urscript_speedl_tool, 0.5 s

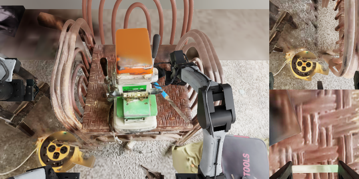R 201 853 518, 2 93 36, 100 0 -5, 55. L -392 559 304, -1 87 49, 100 1 1, 98. Camera 1268, 0 88 48, 100 0 0

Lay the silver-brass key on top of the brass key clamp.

speedl(in_tool([0.016, -0.008, -0.162, 0.00, 0.15, 0.01]), a=5) # right
rq_move(130) # right
speedl(in_tool([0.000, 0.000, 0.000, 0.00, 0.00, 0.00]), a=5) # left
rq_move(0) # left
